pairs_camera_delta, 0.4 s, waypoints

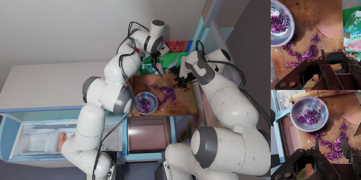R 254 -45 997, -48 35 81, 23 -84 50, 48. L 129 -184 1121, 2 50 86, 10 -86 50, 30. Camera 1136, -2 -51 -86

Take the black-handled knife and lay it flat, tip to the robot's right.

R: position x=+11 y=+38 z=-41 rotation rx=-0.9 ry=+5.4 rz=+0.4 grip=+1 | L: rotation rx=+0.0 ry=+0.0 rz=+0.1 grip=-30
